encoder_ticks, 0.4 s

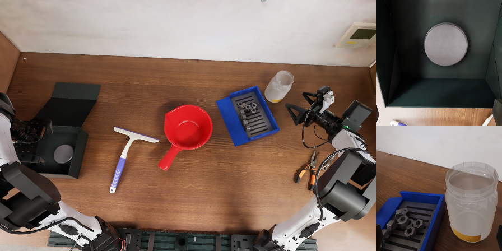R joints -33 122 79 0 -68 -31, 489 -379 145, 74 62 -27, 60 -78 -17, 94. L joints 39 110 98 -79 0 -51, 272 479 149, -2 -2 -100, 100 1 -2, 94. Camera 59 0 901, 38 1 -92, 5 -100 1
1670,3435,2945,2045,1277,1699,94,2497,3304,3158,1152,2051,1466,94

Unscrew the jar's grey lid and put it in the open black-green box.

1667,3317,2981,1796,1340,1498,95,2494,3287,3181,1138,2056,1463,95
